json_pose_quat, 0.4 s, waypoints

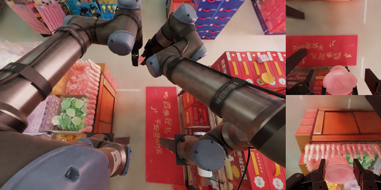R 469 10 447, 0 50 -87, -100 0 0, 45. L 470 46 452, 0 0 -100, 100 0 0, 78. Camera 74 -6 1017, 32 2 -95, 2 -100 -2
{"right": {"position": [0.469, 0.010, 0.447], "rotation": [0.183, -0.683, 0.683, 0.183], "gripper": 0.045}, "left": {"position": [0.470, 0.046, 0.452], "rotation": [0.001, -0.705, -0.709, 0.000], "gripper": 0.078}}

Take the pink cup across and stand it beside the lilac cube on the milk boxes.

{"right": {"position": [0.470, 0.010, 0.460], "rotation": [0.182, -0.682, 0.685, 0.182], "gripper": 0.031}, "left": {"position": [0.470, 0.046, 0.475], "rotation": [-0.001, -0.707, -0.707, 0.000]}}
